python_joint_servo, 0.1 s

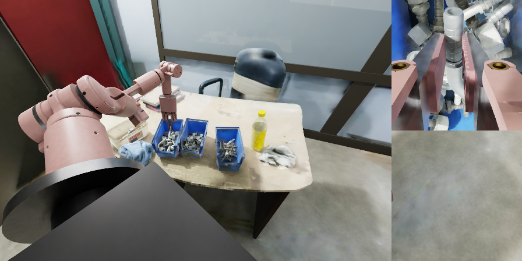R joints -101 83 115 -97 31 45 -16, 583 -454 10, 75 0 -66, 2 -100 2, 81. L joints -113 -52 85 -67 -46 103 -36, 458 662 93, -10 -8 -99, 61 -79 1, 11. Torso joints 162. Base. Head 44 42. Camera 41 39 724, 53 53 -67, 70 -71 -1
right.servo_j([-1.762, 1.449, 2.013, -1.701, 0.538, 0.780, -0.280])
right.gripper.move(0.081)
left.servo_j([-1.968, -0.913, 1.483, -1.169, -0.799, 1.797, -0.621])
left.gripper.move(0.011)
torso.move(0.162)
base.move(0.000, 0.000, 0.000)
head.move(0.775, 0.731)

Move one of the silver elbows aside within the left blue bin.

left.servo_j([-1.968, -0.919, 1.489, -1.154, -0.792, 1.782, -0.614])
left.gripper.move(0.000)
head.move(0.772, 0.732)
